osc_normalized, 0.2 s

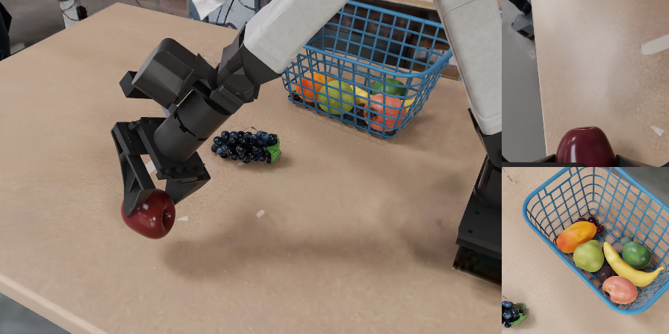R 423 245 99, 59 25 -76, -20 -87 -45, 67. Camera 20 642 605, 40 -67 -63, -86 -50 -1

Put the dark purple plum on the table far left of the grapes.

[0.001, 0.059, -0.067, 0.001, -0.024, 0.028, 0.25]
